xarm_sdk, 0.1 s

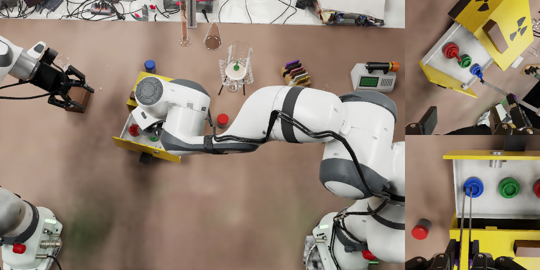R 338 53 229, 35 -10 -93, 23 97 -2, 23. L 371 341 272, -14 -75 -64, 54 -60 59, 65. Camera -198 -30 1184, 44 -1 -90, 2 -100 2
right.set_servo_cartesian([338.0, 53.4, 228.7, -179.1, 21.4, 166.9])
right.set_gripper_position(218)
left.set_servo_cartesian([371.2, 341.3, 271.6, 137.7, 29.5, 18.0])
left.set_gripper_position(624)

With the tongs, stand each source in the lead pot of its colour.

right.set_servo_cartesian([340.1, 59.2, 224.8, -180.1, 21.6, 166.1])
right.set_gripper_position(0)
left.set_gripper_position(621)
